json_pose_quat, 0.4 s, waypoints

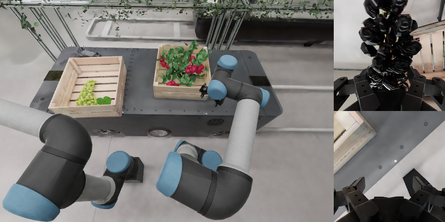R 331 -254 142, 0 1 -100, -69 -72 0, 85. L -179 751 251, -78 -5 -63, 7 -100 -1, 61. Camera -151 9 832, 51 -2 -86, 0 -100 2
{"right": {"position": [0.331, -0.254, 0.142], "rotation": [0.003, -0.928, 0.373, 0.003], "gripper": 0.085}, "left": {"position": [-0.179, 0.751, 0.251], "rotation": [0.013, 0.902, 0.035, -0.430], "gripper": 0.061}}

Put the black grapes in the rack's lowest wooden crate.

{"left": {"position": [-0.315, 0.656, 0.184], "rotation": [0.064, 0.887, 0.166, -0.426], "gripper": 0.021}}
